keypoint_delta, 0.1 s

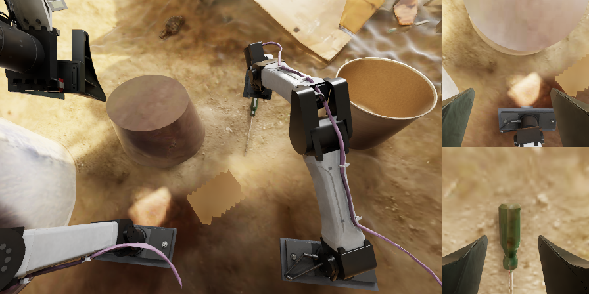R 109 603 513, 13 82 55, 98 -1 -22, 57. L -301 259 251, 3 87 49, 99 2 -10, 87. Camera 647, -6 90 42, 100 7 0

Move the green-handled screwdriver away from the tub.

R501504500497500500506499497 L500500500
